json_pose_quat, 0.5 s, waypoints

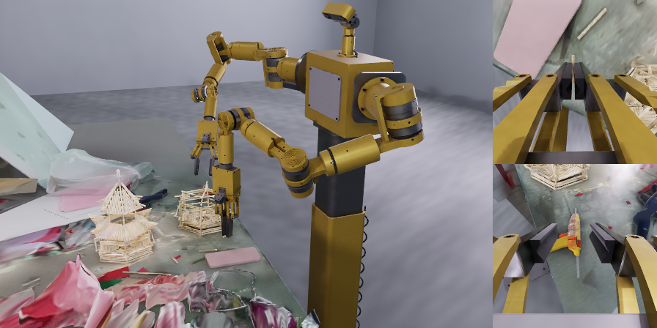R 405 -296 89, 30 60 -74, 90 -44 0, 47. L 455 166 55, 0 0 -100, 56 -83 0, 3. Camera 937 1679 869, -32 -88 -34, -94 34 0
{"right": {"position": [0.405, -0.296, 0.089], "rotation": [0.189, -0.791, -0.496, -0.305], "gripper": 0.047}, "left": {"position": [0.455, 0.166, 0.055], "rotation": [0.001, -0.956, -0.293, 0.001], "gripper": 0.003}}

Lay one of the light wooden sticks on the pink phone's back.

{"left": {"position": [0.434, 0.228, 0.039], "rotation": [-0.002, -0.983, -0.184, 0.000], "gripper": 0.000}}
